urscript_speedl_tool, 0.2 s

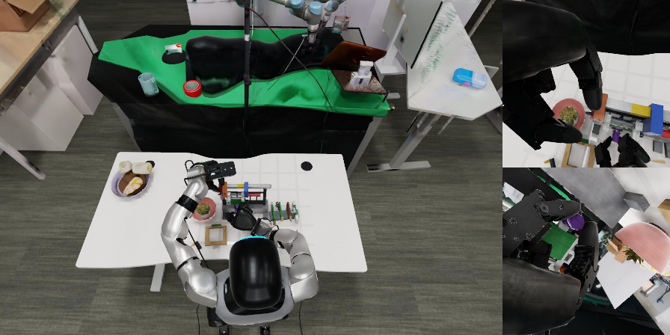R -71 1067 499, -24 62 74, -94 -35 -2, 17, tips -8 75 126, 2 100 124, -44 50 62. L -122 862 510, 36 86 -36, -28 -26 -92, 30, tips -15 -68 126, -14 -107 125, -52 -47 58. Camera 1138, -1 82 57, 100 1 0

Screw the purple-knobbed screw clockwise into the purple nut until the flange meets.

speedl(in_tool([-0.004, -0.010, 0.005, 0.02, -0.02, 0.00]), a=5) # right
rq_move(176) # right
set_thumb([-0.001, -0.008, 0.002]) # right
set_index([-0.002, 0.007, 0.002]) # right
set_middle([0.000, 0.000, 0.000]) # right
speedl(in_tool([0.000, 0.000, 0.000, 0.00, 0.00, 0.00]), a=5) # left
rq_move(168) # left
set_thumb([0.000, 0.000, 0.000]) # left
set_index([0.000, 0.000, 0.000]) # left
set_middle([0.000, 0.000, 0.000]) # left
